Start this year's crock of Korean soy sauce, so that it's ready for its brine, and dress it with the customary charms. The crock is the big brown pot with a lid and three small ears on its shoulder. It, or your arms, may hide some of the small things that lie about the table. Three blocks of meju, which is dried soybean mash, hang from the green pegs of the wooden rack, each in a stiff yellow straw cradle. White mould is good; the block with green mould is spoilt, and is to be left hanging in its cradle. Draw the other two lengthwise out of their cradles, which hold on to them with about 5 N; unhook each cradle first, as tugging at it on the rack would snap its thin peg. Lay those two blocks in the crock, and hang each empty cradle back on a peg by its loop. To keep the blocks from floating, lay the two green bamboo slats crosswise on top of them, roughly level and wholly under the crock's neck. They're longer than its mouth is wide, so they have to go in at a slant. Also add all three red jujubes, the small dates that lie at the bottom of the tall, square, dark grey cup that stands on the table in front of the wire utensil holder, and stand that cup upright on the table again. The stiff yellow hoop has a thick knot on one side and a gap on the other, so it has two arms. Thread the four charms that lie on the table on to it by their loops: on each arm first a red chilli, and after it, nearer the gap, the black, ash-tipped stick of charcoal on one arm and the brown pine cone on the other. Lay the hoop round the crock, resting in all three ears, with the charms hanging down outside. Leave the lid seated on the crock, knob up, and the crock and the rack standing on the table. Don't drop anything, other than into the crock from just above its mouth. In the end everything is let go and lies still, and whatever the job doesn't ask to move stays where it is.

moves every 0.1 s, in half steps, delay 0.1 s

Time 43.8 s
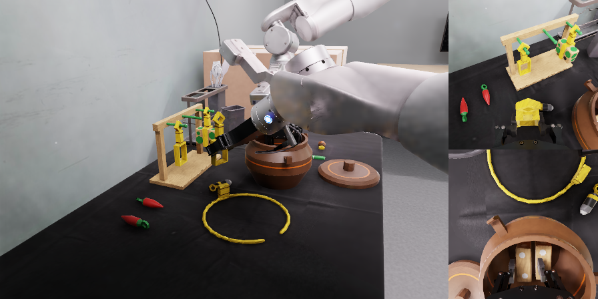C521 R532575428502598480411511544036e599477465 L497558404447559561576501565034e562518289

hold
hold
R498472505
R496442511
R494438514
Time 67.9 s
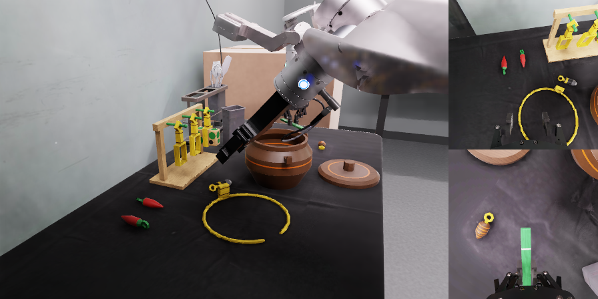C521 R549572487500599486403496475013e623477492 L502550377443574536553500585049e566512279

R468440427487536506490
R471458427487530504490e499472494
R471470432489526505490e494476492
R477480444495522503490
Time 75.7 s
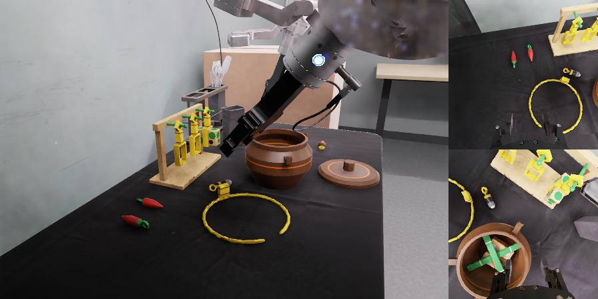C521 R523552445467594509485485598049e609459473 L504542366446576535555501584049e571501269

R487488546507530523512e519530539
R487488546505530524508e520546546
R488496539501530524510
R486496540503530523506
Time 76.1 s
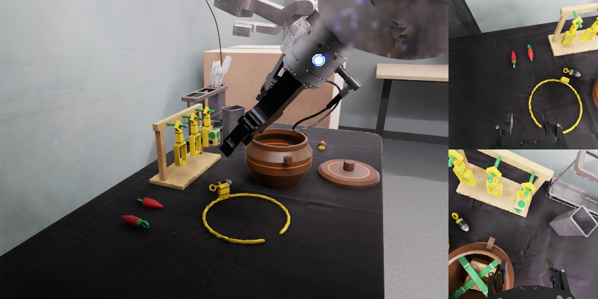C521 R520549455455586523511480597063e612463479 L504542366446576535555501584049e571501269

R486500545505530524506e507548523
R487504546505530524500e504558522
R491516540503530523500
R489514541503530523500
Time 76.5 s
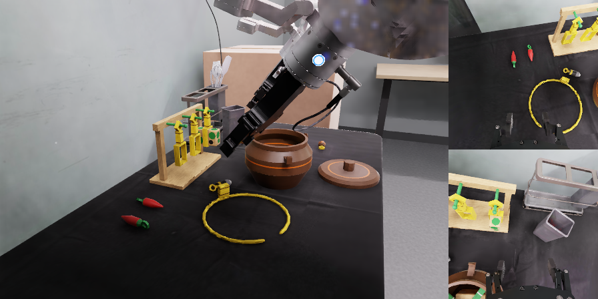C521 R517548464447576537535480591069e613471482 L504542366446576535555501584049e571501269

R488516544504530522500
R486520545505530524500
R485524543505530524500e485548487
R488528544506530521500e480548483
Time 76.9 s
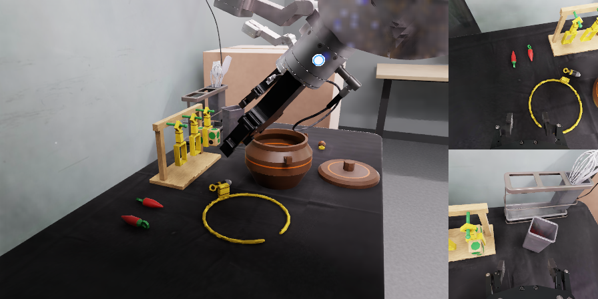C521 R514551474444565552558486580069e611477481 L504542366446576535555501584049e571501269

R488528539503528521500
R489524532504524518500
R493520526505520515500
R495512513502510508500
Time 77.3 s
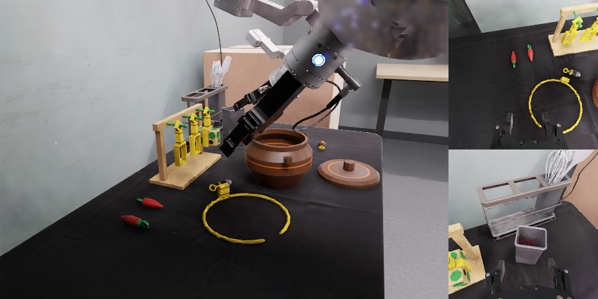C521 R512556481446555564573493567069e608485478 L504542366446576535555501584049e571501269

R495510512501508506500
R494506514502510508500e487498482
R495508513502510508500e486498480
R493504512504506507500
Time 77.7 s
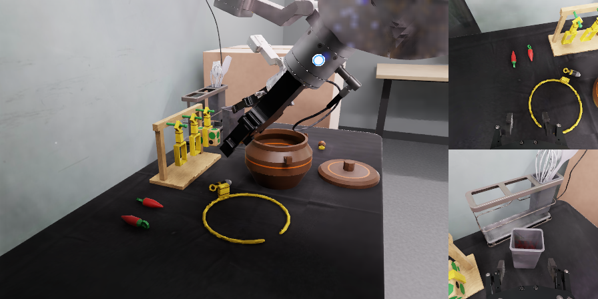C521 R512558484449552568579496562069e606488475 L504542366446576535555501584049e571501269

R493504512504508507500
R495508512504508507500
R494506510501508506500
R497504508
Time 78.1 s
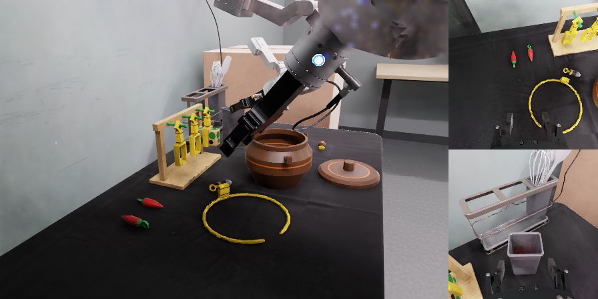C521 R511559486450548572582499557069e604489473 L504542366446576535555501584049e571501269

hold
hold
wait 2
R489514510
R482528522
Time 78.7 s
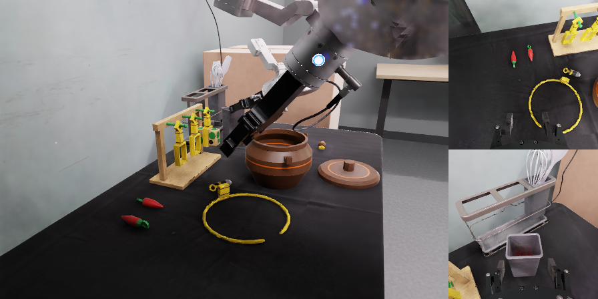C521 R510560487451548573583500556069e604490472 L504542366446576535555501584049e571501269

R491524518
R492520515
R487522513
R488524517
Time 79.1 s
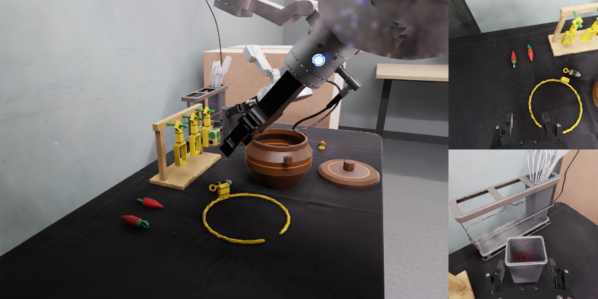C521 R507565491450548573583500556069e603494470 L504542366446576535555501584049e571501269

R494514510
R495510509
R493510508
R493514508
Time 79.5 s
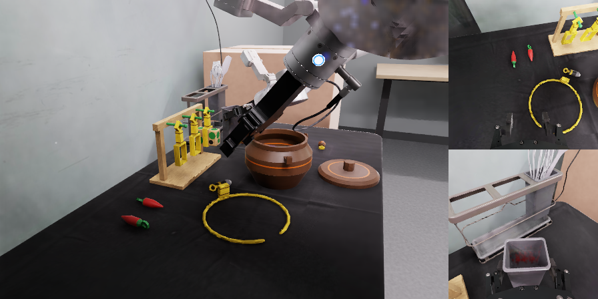C521 R506567493451548573583500556069e603496469 L504542366446576535555501584049e571501269

R493512508
R495512507
R495510507
R496510504
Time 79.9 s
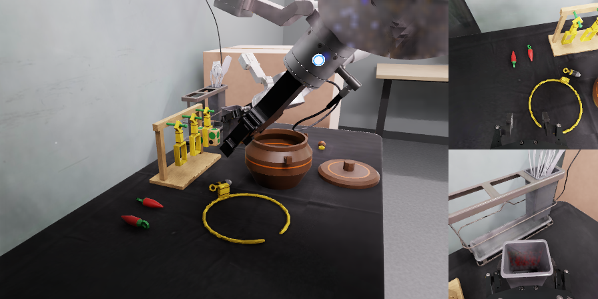C521 R505570495451548573583500556069e603498467 L504542366446576535555501584049e571501269

R497504504500498500460
R498502501500498500460
R500500500500498500460
R501500502502500499460
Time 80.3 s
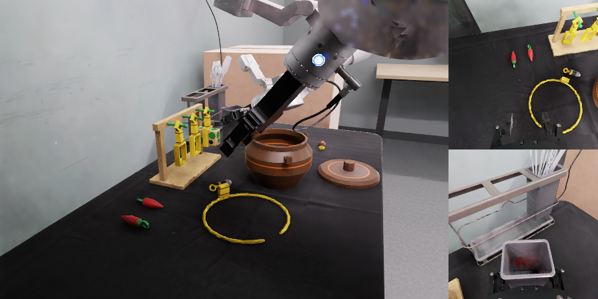C521 R504571495450548572582500557060e602499467 L504542366446576535555501584049e571501269

R501500502502500499460
hold
hold
hold
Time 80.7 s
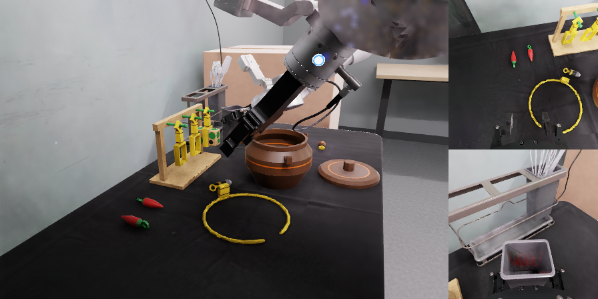C521 R504571496450547573583500556060e603498468 L504542366446576535555501584049e571501269

hold
R500472496498500501490
R502442490496500502490
R504414467485500510490
R508408440475500512490
R511408423470500515490
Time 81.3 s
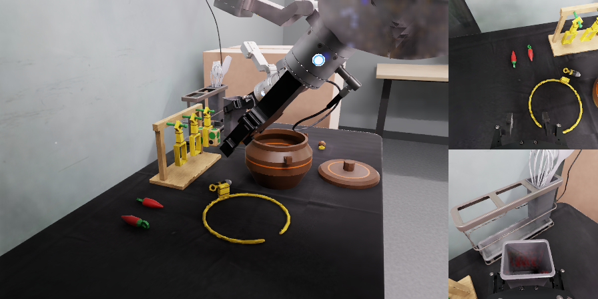C521 R506560491449551569582506556060e604492472 L504542366446576535555501584049e571501269

R512410420470500515490e528468538
R514422415468500516490e525482532
R514432411464500518490
R514454415466500517490
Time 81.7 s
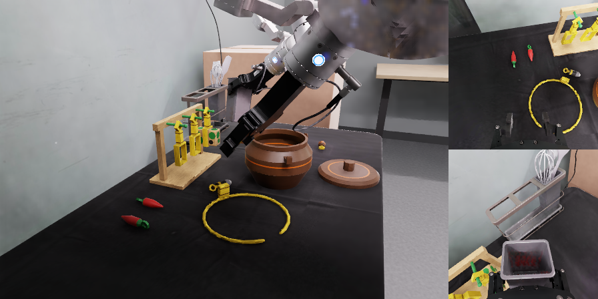C521 R509545474444560557581526553060e609485479 L504542366446576535555501584049e571501269

R513468427470500515490
R511484441476500510490
R513490440477500512490
R514494433475500512490
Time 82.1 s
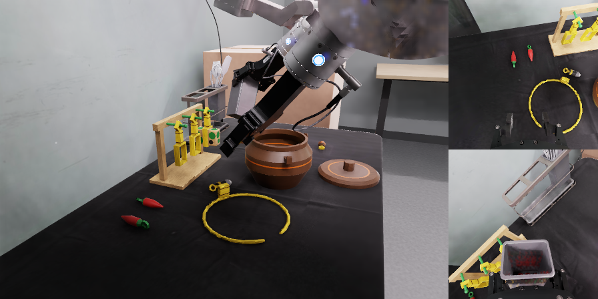C521 R511539460438564545578544546060e611485481 L504542366446576535555501584049e571501269

R513498440478500509490
R511502441476500510490e505538502
R512506434472500511490e507548501
R513510440476500510490
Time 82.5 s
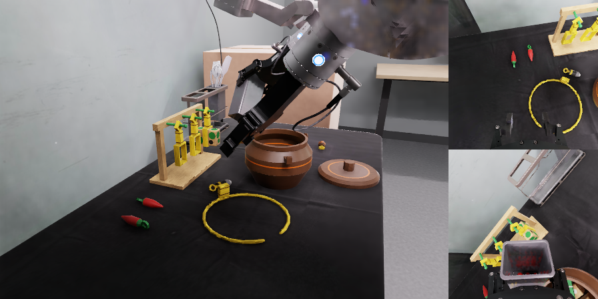C521 R513539447433566534574556537060e612490482 L504542366446576535555501584049e571501269

R513510440477500512490
R512512434475500512490
R512514438478500509490
R514514437476500510490
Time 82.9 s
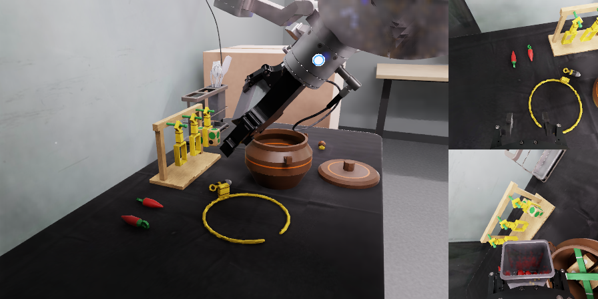C521 R516541435428565523569567527060e613498481 L504542366446576535555501584049e571501269

R513514431472500511490e512572483
R513514445479498508490e514568482
R514518442477500507490
R513516436474500511490
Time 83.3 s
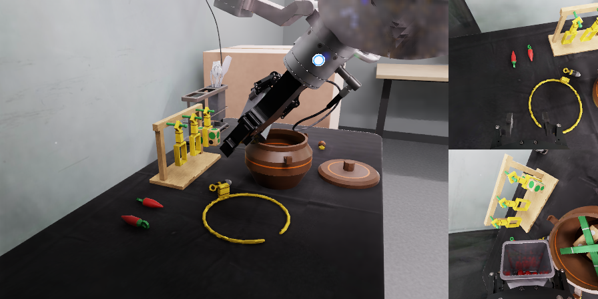C521 R518544423423562513564575516060e615509478 L504542366446576535555501584049e571501269

R512516443479500508490
R512514461477500507490e536572478
R509508469470500512490e557590476
R515516490464502513490
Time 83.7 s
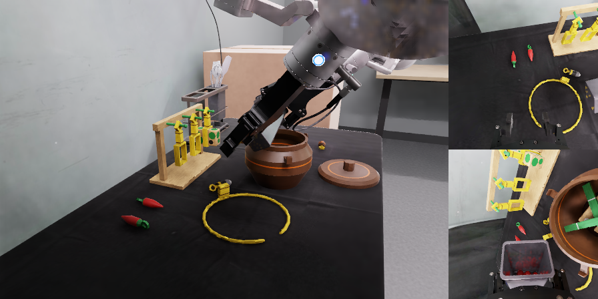C521 R520546413418557502557582504060e620521474 L504542366446576535555501584049e571501269

R515516513466502512490
R512512525468502511490
R512510525468502511490e594568478
R511508526468502511490e596566464
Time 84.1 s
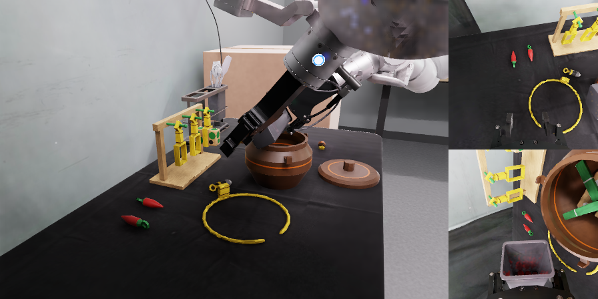C521 R522547413413548489549586485060e635535472 L504542366446576535555501584049e571501269

R511512526466504512490
R510508524466502512490
R511510526468502511490
R509506527467504514490e573538444
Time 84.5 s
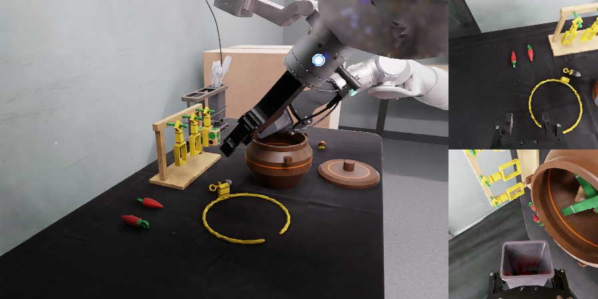C521 R524548416409535479540584464060e651544466 L504542366446576535555501584049e571501269

R511508526466502512490e570540430
R510510524467504510490
R506506526471504510490
R504504518478502509490e530516452
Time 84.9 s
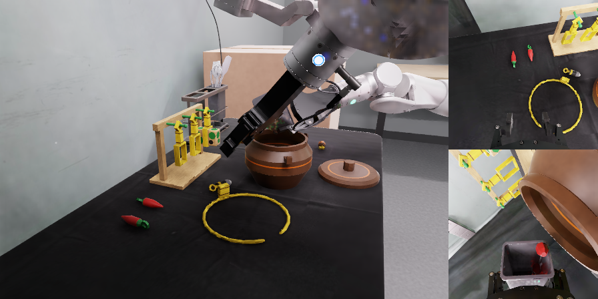C521 R525548420406520473532578446060e663550457 L504542366446576535555501584049e571501269

R504504518478502509490e528518439
R506504517473502509490
R505506520475502508490
R503504514488502504490e510508462
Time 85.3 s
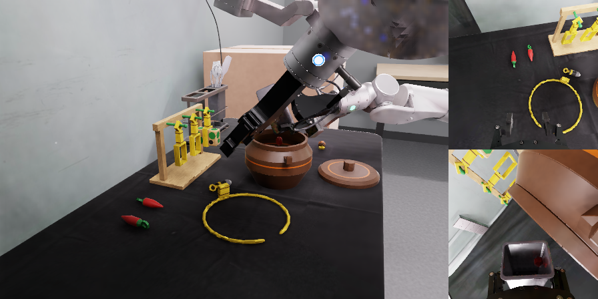C521 R526548422405509470527570434060e668552449 L504542366446576535555501584049e571501269

R499504507e504504476
R500500504
hold
hold
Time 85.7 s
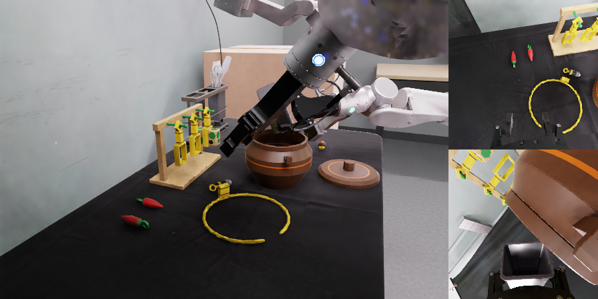C521 R527549423405507471526568431060e669553444 L504542366446576535555501584049e571501269

hold
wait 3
R496500493514500493490
R492502484530500488490
R491494478534498488490e472504485
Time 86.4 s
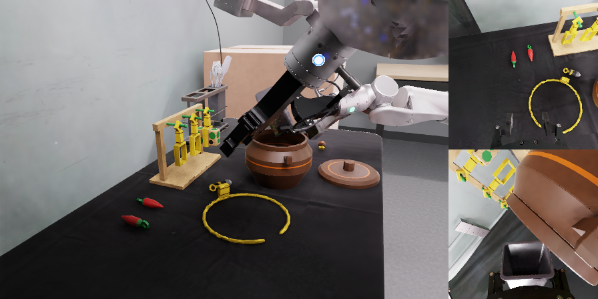C521 R526550424405511472528569433060e668553445 L504542366446576535555501584049e571501269

R491494478535498485490e469504482
R489490478533502486490
R489490478534500488490
R491490478530498488490 L497518526499508498500
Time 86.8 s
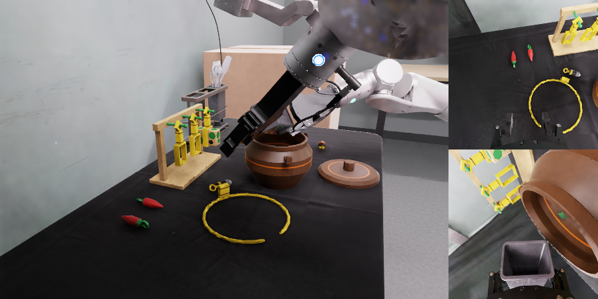C521 R525550420407531478537581456060e661554444 L504542366446576535555501584049e571502270

R491490482528498489490 L495536549499516498500
R492490484523498493490 L497540557502516499500
R490488494523498493490 L496540555502514499493
R490490503524500490490 L493544559501516497493
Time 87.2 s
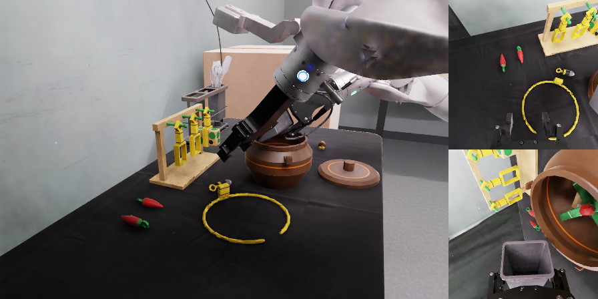C521 R524549417411542484545585472060e653552447 L503548374449576540562501578048e568508275

R488486508522500491490 L494540556501516497495
R488484521522500491490e452478539 L494540556502516499500
R486480538526500489490e450472547 L493542559500516500500e476512537
R485480547527500491490 L496540555499516498500e475506535
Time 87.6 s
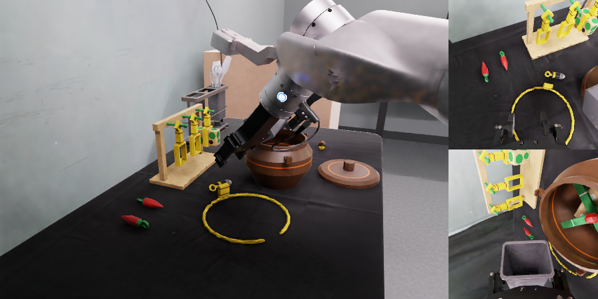C521 R522547420414551491552584486060e644549452 L502557386455576546571500570043e564514282

R485480547525500492490 L493536555500516500500
R485482552526500489490 L493540557500516500500
R485480550524500490490 L494540556500516500500
R485480550525500492490 L493538557502516499500
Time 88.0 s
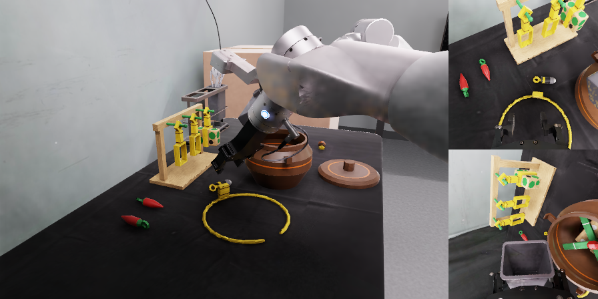C521 R520544429419558501558581501060e636543460 L501565397460577551579500561043e560516290

R486484554526500489490e465456546 L493542559502516499500
R487486551524500490490e468452547 L493540555500514500500
R484482562530500489490 L497522530500508500500
R483486569535500485490 L496504511e490490507
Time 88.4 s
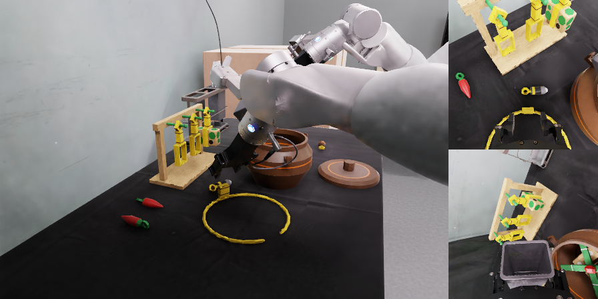C521 R517541439423563511564576515060e629535468 L500572407466576555585499553043e556518298

R480484577538502486490 L496498502e494488501
R480486577538502486490 L495498498
R481490583539502485490
R480492586539502485490
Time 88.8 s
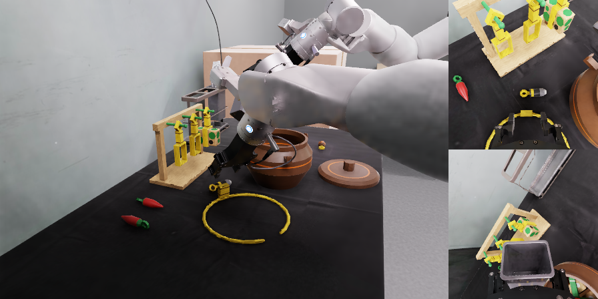C521 R514540453430566527572562532060e622519478 L500573408467576555585499552043e555516299

R483502582539500485490
R482506580539500485490
R484520575535502485490e481458503
R484526571533502486490
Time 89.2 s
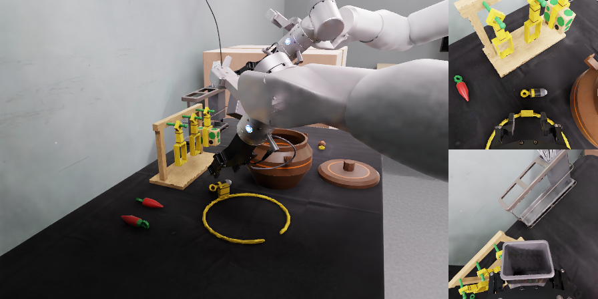C521 R511541468437564544577543546060e618507482 L500572408466576555585499552043e555516299

R490520547524500490490
R490528543521500492490
R485540547524500490490e483486488
R490544547523502488490e480486487
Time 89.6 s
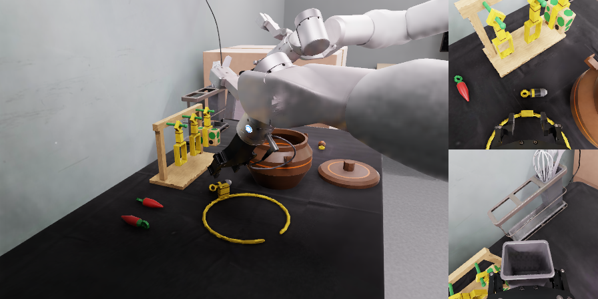C521 R508545477441560554580531552060e616504481 L500572408466576555585500552043e555516299

R490542547523502488490
R488548548524500490490
R490556547523500488490
R497540530514500493490
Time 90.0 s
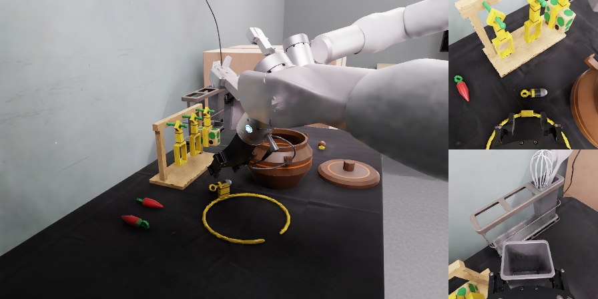C521 R506556488447554565582513556060e612504477 L500572408466576555585500552043e555516299

R496532524511500495490
R495534525511500495490
R496536524513502494490
R496530520511502495490
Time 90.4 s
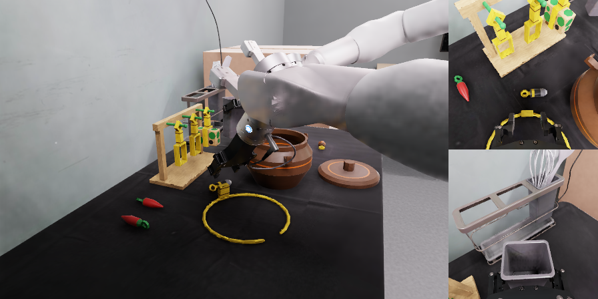C521 R505563493449550570582505557060e610506474 L500572408466576555585500552043e555516299

R496524515507500496490 Le495490498
R499516512 Le495490498
R501514506
R499514503e492496493
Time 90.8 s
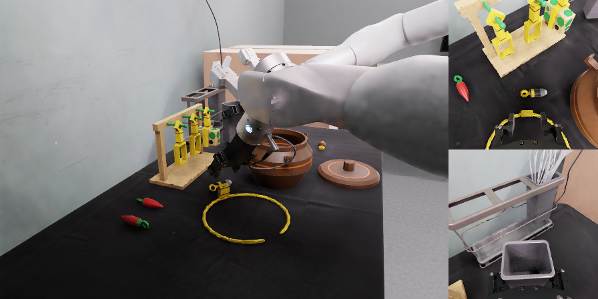C521 R504567495450548572582501557060e608508471 L500572408466576555585500552043e554515298

R498516501e491496491
R497510504504500500490
R499510503
R501510502
